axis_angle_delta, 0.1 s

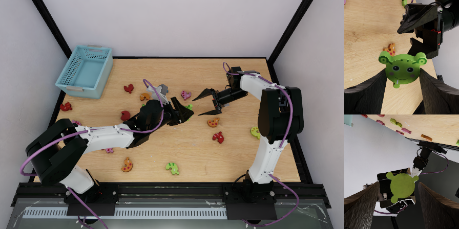R 325 -115 146, -9 84 -54, -86 -34 -38, 62. L 286 -62 166, 67 -69 -27, -30 -58 76, 49. Camera -119 -3 849, 50 0 -86, 0 -100 0

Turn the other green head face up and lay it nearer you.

right position: -0.3 -2.1 0.9; rotation: 0.19 -0.16 -0.97 2.6; gripper: 6.2
left position: -0.7 1.6 1.0; rotation: 0.71 0.37 0.61 1.7; gripper: 3.6
